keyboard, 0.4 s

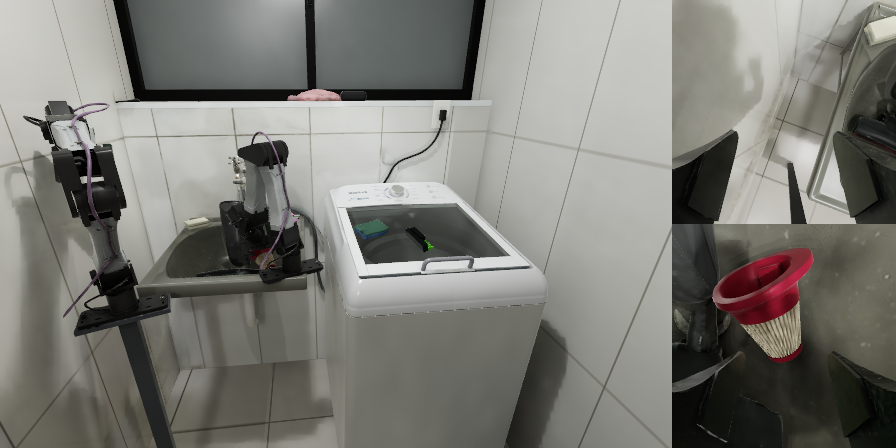R -292 579 1148, 4 61 79, 96 -24 14, 75. L -720 242 930, -36 57 74, 90 0 44, 87. Camera 535, 0 38 93, 100 0 0

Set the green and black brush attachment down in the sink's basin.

R> d44 r59 s5 k11 e3 l9
